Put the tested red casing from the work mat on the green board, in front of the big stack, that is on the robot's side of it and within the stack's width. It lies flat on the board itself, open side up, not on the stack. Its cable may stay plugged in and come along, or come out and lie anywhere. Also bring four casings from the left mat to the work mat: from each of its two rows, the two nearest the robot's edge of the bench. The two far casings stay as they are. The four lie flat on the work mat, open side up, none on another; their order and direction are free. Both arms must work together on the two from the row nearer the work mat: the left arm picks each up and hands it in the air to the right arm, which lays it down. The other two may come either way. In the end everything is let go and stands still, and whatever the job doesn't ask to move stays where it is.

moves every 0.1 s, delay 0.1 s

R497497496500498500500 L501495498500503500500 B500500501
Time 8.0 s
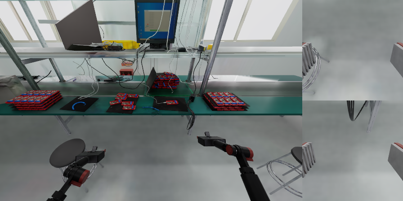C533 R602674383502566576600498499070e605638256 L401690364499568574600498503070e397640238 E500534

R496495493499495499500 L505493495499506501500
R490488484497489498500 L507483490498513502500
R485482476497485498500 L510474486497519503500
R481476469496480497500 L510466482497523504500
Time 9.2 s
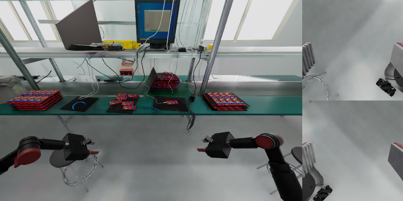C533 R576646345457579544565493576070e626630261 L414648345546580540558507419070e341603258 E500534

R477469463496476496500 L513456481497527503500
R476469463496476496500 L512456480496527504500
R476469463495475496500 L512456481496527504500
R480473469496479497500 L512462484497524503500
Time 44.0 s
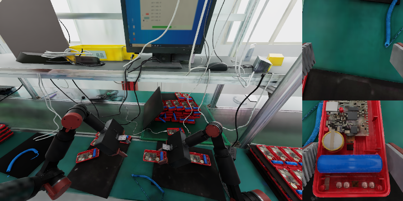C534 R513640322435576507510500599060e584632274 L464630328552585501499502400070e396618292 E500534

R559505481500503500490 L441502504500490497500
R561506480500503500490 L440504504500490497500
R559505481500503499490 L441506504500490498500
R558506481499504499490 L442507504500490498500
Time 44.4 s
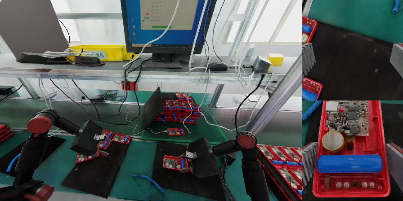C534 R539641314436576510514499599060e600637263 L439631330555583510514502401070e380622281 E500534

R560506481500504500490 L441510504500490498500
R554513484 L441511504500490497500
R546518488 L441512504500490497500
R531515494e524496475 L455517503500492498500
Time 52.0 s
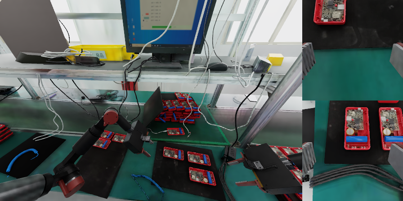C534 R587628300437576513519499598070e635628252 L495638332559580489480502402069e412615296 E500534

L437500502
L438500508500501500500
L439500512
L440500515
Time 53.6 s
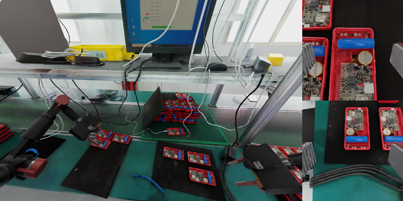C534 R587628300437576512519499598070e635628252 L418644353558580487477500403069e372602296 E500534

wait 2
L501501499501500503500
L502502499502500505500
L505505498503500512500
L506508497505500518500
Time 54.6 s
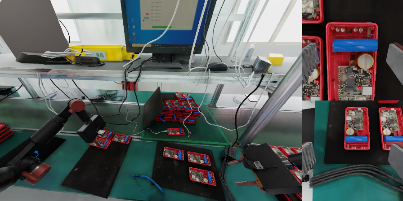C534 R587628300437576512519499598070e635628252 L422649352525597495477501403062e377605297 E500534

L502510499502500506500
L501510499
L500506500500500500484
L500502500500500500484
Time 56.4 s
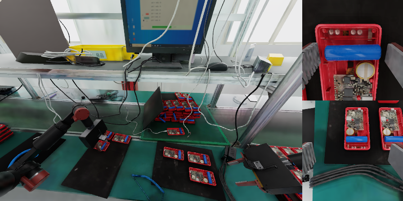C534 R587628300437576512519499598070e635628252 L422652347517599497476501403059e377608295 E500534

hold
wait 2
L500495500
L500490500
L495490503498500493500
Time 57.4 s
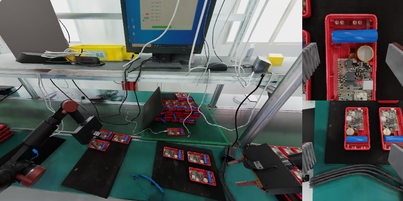C534 R587628300437576512519499598070e635628252 L417648349538592491476501403063e372606294 E500534

L485496507496499483500
L490497505498499488500
L495498503498500493500
L498499501499500497500
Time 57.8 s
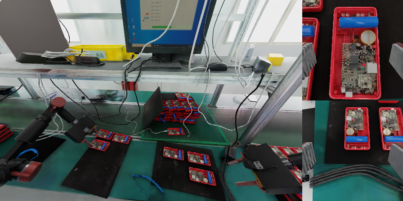C534 R587628300437576512519499598070e635628252 L411647352557581487477501403068e368603293 E500534

hold
hold
hold
hold
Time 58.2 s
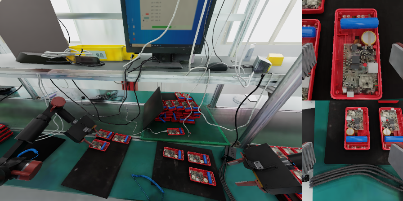C534 R587628300437576512519499598070e635628252 L411646352558580487477501403068e368603293 E500534

L499506499
L499511498
L500515498
L500518499
L500515499
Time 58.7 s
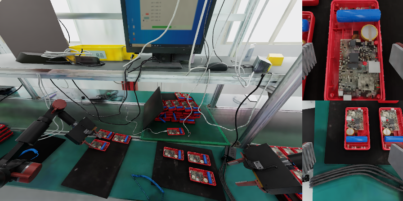C534 R587628300437576512519499598070e635628252 L411651351558580487477501403068e368604292 E500534

L500511499
L500505500499500500483
L500502500499500500483
L500500500500500500491
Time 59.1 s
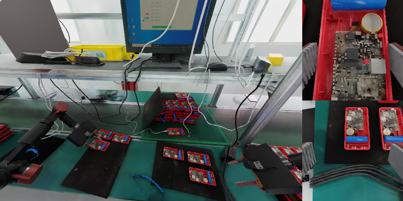C534 R587628300437576512519499598070e635628252 L411655351559580487477500403060e369605292 E500534

L500500500500500500492
L500500500500500500492
L500500500500500500492
L500493500
L499486500
L504471499
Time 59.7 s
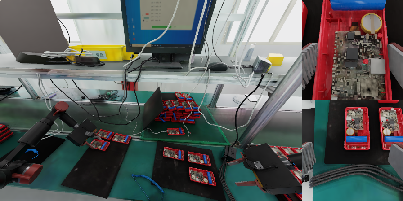C534 R587628300437576512519499598070e635628252 L411653351559580486477500403059e369605292 E500534

L508459497
L530471489
L549488480
L558497475
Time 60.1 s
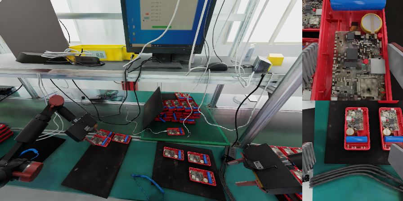C534 R587628300437576512519499598070e635628252 L419640348558580487478501402059e370605293 E500534

L558499476501500500490
L557500477
L558500476
L559499477
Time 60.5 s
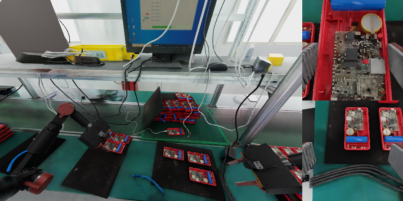C534 R587628300437576512519499598070e635628252 L444640338558581488478501402059e380614290 E500534

L558500479500499500490
L559500479
L558501480
L559502482
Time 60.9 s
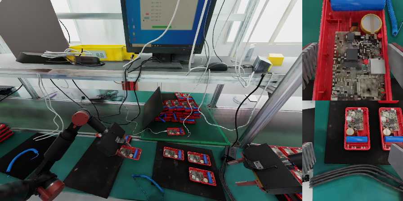C534 R587628300437576512519499598070e635628252 L469640329558581488480501402059e394620290 E500534

L559502483
L561502483
L560503484500499500490
L561502484
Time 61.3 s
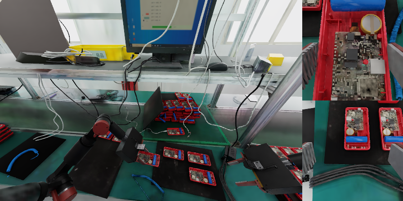C534 R587628300437576512519499598070e635628252 L495642322558581489480501402059e411621290 E500534

L560503484
L553509487
L545515491
L530514494
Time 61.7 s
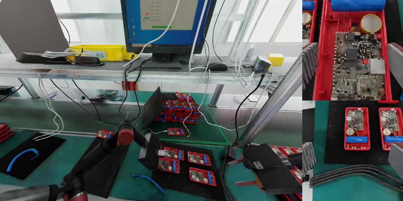C534 R587628300437576512519499598070e635628252 L519645317558581489480501402059e426620288 E500534

L516511497e514504489
L506506499e508504491
L502501498
hold
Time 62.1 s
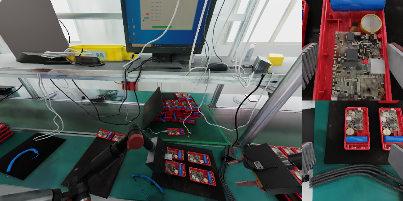C534 R587628300437576512519499598070e635628252 L525649315558581489480500402059e432621285 E500534

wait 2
L501507500
L501513500500499499490
L501514500
L500513500
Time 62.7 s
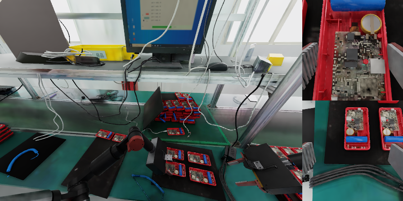C534 R587628300437576512519499598070e635628252 L525652316559580489481501402059e431622284 E500534

L500507500500500500514
L500502499500500500512e504502495
L500500500500500500506e504501496
hold
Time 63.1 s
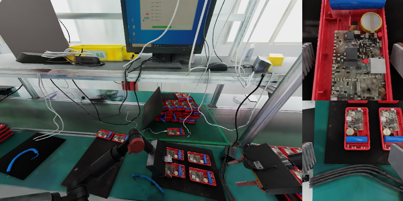C534 R587628300437576512519499598070e635628252 L525655315559580489481501402070e431623283 E500534

hold
hold
L500494500
L500488500
L499474500
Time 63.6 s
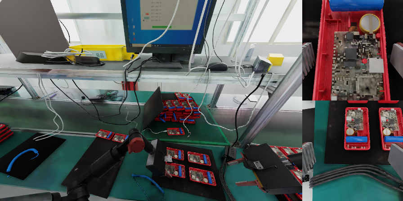C534 R587628300437576512519499598070e635628252 L525654315559580489481501402070e432623283 E500534

L498464499
L484460494
L469461490
L465472489
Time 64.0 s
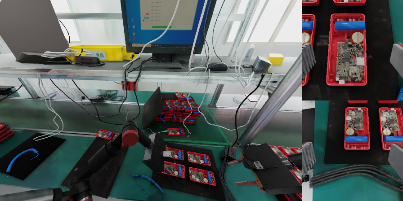C534 R587628300437576512519499598070e635628252 L521638313559580489481501402070e432620286 E500534

L466481489e491506498
L476488492e494505497
L486493495
L494496498
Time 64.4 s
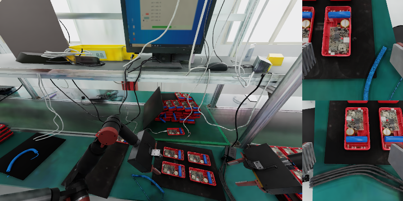C534 R587628300437576512519499598070e635628252 L509630309559580489481501402070e428622286 E500534

hold
hold
hold
hold
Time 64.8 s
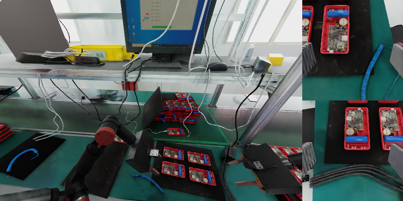C534 R587628300437576512519499598070e635628252 L508630309559580489481501402070e428622286 E500534

hold
hold
hold
hold
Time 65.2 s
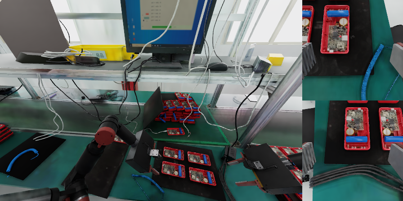C534 R587628300437576512519499598070e635628252 L508630309559580489481501402070e428622286 E500534

hold
hold
hold
hold
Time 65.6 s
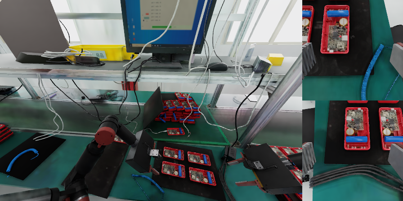C534 R587628300437576512519499598070e635628252 L508630309559580489481501402070e428622286 E500534

hold
hold
hold
hold
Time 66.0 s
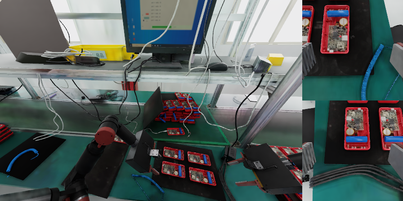C534 R587628300437576512519499598070e635628252 L508630309559580489481501402070e428622286 E500534

done
